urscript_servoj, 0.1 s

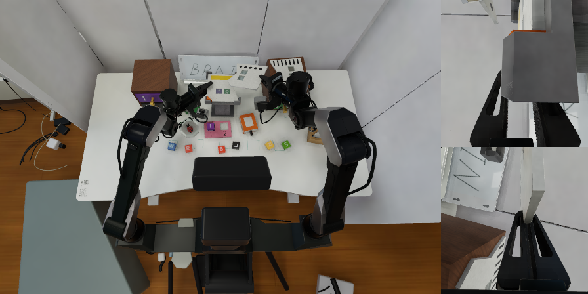R joints 14 116 -61 -41 19 -99, 504 -153 225, 78 54 -33, 27 19 94, 5. L joints -19 149 -75 -79 -35 92, 525 43 146, 58 -82 1, 0 -1 -100, 25. Camera -10 8 983, 32 0 -95, -2 -100 0
servoj([0.2456, 2.0273, -1.0592, -0.7175, 0.3301, -1.7219]) # right
rq_move(241) # right
servoj([-0.3301, 2.5976, -1.3022, -1.3853, -0.6125, 1.6020]) # left
rq_move(190) # left

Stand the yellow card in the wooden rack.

servoj([0.2206, 1.9324, -1.1101, -0.5335, 0.2508, -1.7231]) # right
rq_move(255) # right
servoj([-0.3346, 2.6001, -1.3061, -1.3768, -0.6057, 1.6117]) # left
rq_move(194) # left
